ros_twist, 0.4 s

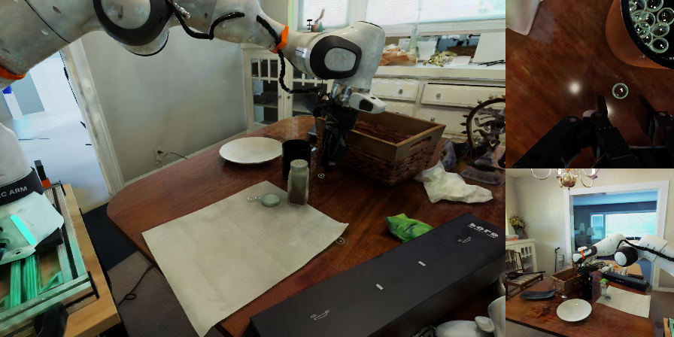R 673 -289 40, -18 11 -98, 59 81 -2, 34. Camera 117 -687 382, 53 71 -46, 78 -62 -6

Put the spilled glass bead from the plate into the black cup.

twist: {linear: {x: -0.004, y: 0.005, z: -0.031}, angular: {x: 0.00, y: 0.00, z: 0.01}}
gripper: {position: 0.034}
